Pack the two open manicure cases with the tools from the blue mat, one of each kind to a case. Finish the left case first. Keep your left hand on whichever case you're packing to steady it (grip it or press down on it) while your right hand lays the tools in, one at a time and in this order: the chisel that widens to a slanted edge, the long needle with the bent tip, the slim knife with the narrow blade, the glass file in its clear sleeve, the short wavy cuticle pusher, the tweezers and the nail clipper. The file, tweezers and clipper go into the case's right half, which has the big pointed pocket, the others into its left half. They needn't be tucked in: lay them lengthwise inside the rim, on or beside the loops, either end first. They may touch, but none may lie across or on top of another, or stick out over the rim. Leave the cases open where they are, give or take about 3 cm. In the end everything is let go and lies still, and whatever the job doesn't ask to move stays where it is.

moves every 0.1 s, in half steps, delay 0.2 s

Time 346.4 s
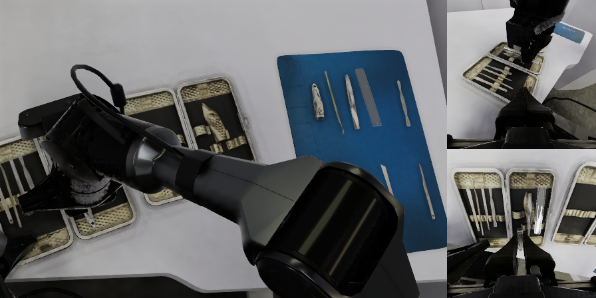C567 R503707303502600501590498543010 L489710291559560554573488432000

R490490505 L489518493495500508500
R490490505 L489518493495500508500
R494492503 L489518493493500507500
R498496500 L489516493493498507500
L489518493493498507500
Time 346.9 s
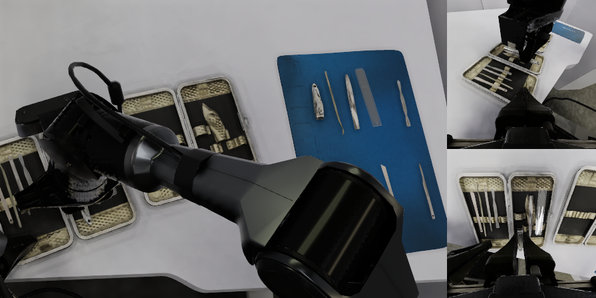C567 R502707304501600501591499542010 L489710291559560554573488432000

L489518493495498508500
L489518493493498507500
L489518493493500507500
L489518493493500507500
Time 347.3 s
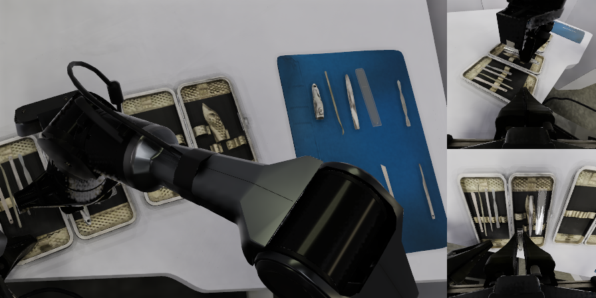C567 R502706304501600501591499542010 L489710291559560554573488432000

R500510500500500502491 L489518493495498508500
R500522500 L489518493495498508500
R500524500 L488518495493498507500
R502524498 L489516493493500507500
R502518498 L489518493493500507500
R502512500 L489518493495500508500
R502510500 L489518493493498507500
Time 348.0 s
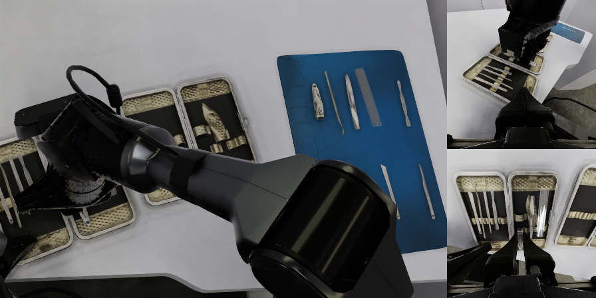C567 R502709304501600501591499542010 L489710291559560554573488432000

R504508498 L489518493493498507500
R502508498498500502514 L489518493493498507500
R502508500498500502507 L489518493493500507500
R502508498 L489518493495500508500
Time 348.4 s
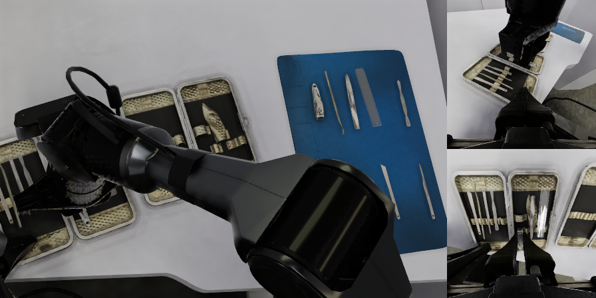C567 R502709304501600501591499542011 L489710291559560554573488432000

R502506498 L489518493493500507500
R502494500 L489518493493498507500
R502482500 L489518493495498508500
R508472501 L489518493493498507500
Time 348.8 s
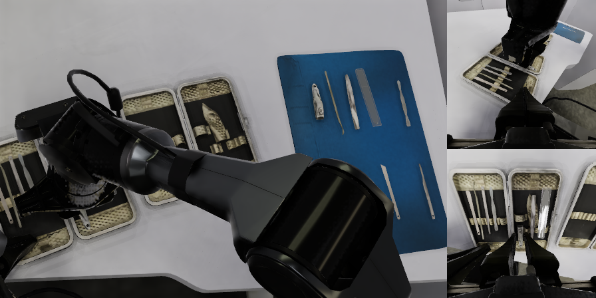C567 R502710304500600501590499543017 L489710291559560554573488432000

R514462503 L489518493493500507500
R542460507500502500500 L489518493493500507500
R565464509500504500500 L489518493495500508500
R580470507 L489518493495498508500
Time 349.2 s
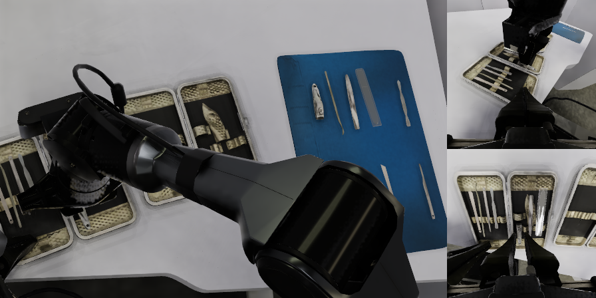C567 R503707304500600501591500542017 L489710291559560554573488432000

R586480507500504498500 L496496498493498507500
R586486509500504500500 L502474504493500507500
R583492511 L507458507495500508500
R583494513502504502500 L511452511
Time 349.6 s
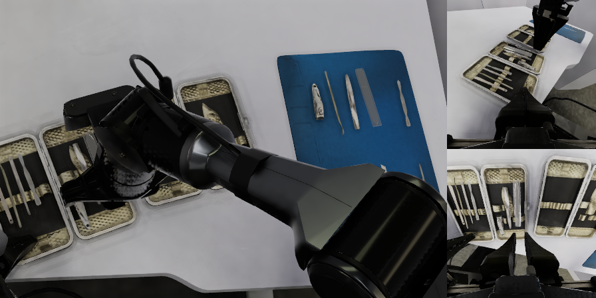C567 R516703305501600500592499540017 L489711291558562553573488433000

R583494515 L521448518506498497500
R581494515502504502500 L524448520509500493500
R581494515 L548448530509500491500
R583494513502504500500 L567448538509502491500
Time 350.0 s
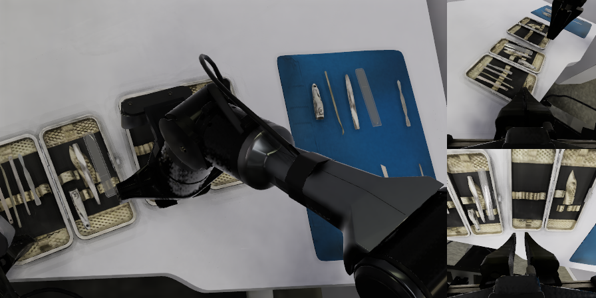C567 R531703307501600500593499537017 L488708291554568549574489434000

R581496513 L578448547509502491500
R583496513502504500500 L582456547509502491500
R585494513 L582468547507502493500
R583494513504502500500 L578476549506502495500
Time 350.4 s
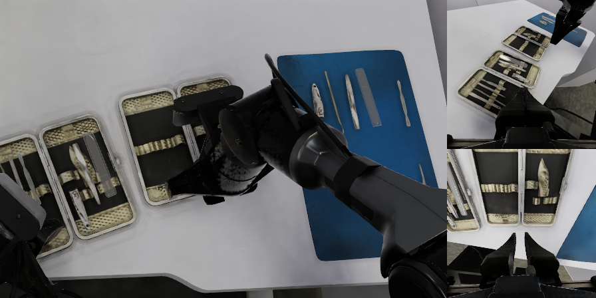C567 R545703308501600499594499535017 L498704295556567549573489432000

R583494513504502500500 L578476549506500495500
R585496513 L580476551506500495500
R585496513502502500500 L580474549506500495500
R585496513502502500500 L573474544506500495500
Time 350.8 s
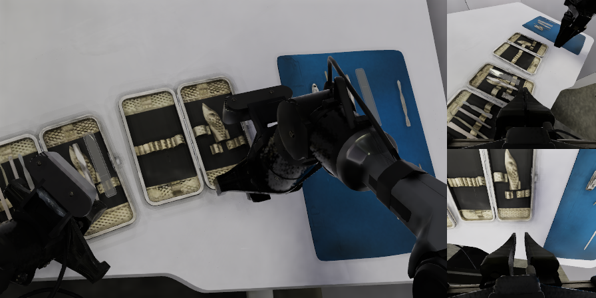C567 R559703310501600499595499532017 L510703302557567548572488431000

R585494513502504500500 L563474541506500495500
R583494513 L555476539506500495500
R583494515504502500500 L545478532506500495500
R585494517504502500500 L536478527509500493500
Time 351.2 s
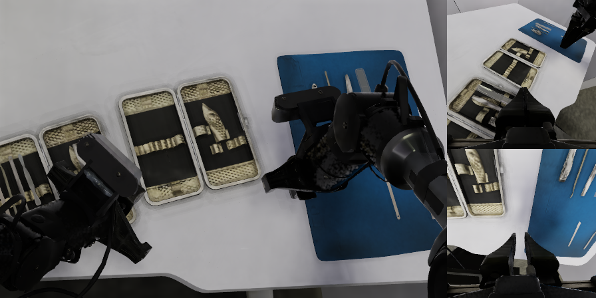C567 R573703311501600499595500530017 L520704307557567547571488431000

R585494519504504500500 L530478523509500493500
R587496519 L522474520507498493500
R585500519502502500500 L517470517507498493500
R577500518502502500500 L511468515506498495500
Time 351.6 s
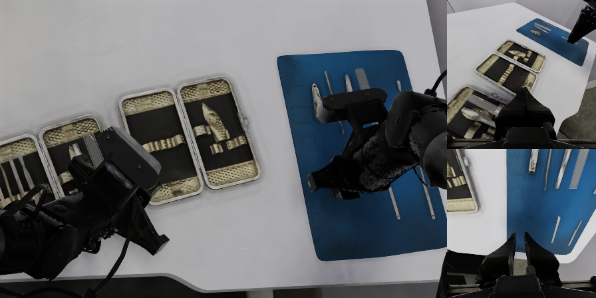C567 R587703313500600500596500527017 L525705310558567547571488430000

R557500515 L509470513508498495500
R545502512 L509470513509498493500
R539504509502502500500 L511470513507498493500
R537504509 L511470513507498493500
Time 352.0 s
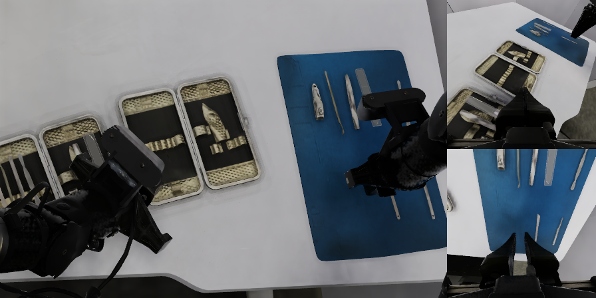C567 R599703315500600500597500526017 L525705310557567547570489430000

R533502513 L509474511506498495500
R529500512 L505478508506498495500
R523500512 L502484504
R519502512 L502492500
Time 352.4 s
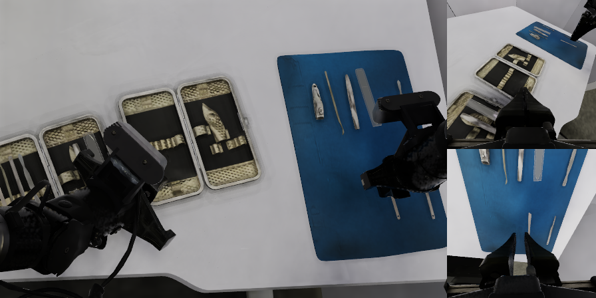C567 R604705315500600500597500525017 L526703311558565548571489430000

R517504511502502498500
R517506511 L500504496
R517506511 L500504496
R513502509 L498504496
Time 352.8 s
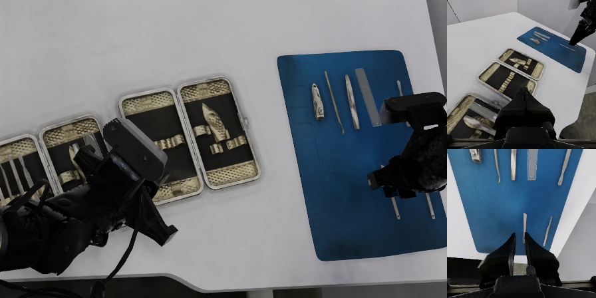C567 R606706315500600500597501525017 L527702312559563550571489431000

R511500509 L498502498
R507496509 L498504498
R507496509
R507496509
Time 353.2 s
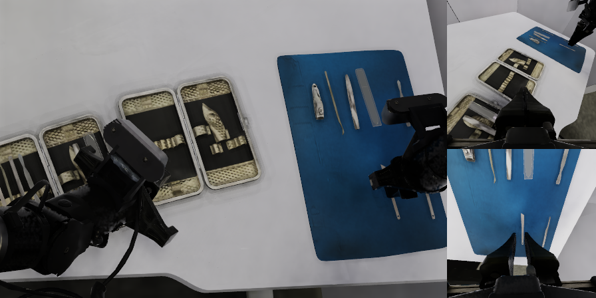C567 R607707315500600500597500524017 L527702312559563550571489431000

R507496509
R505496506
R502498504
hold
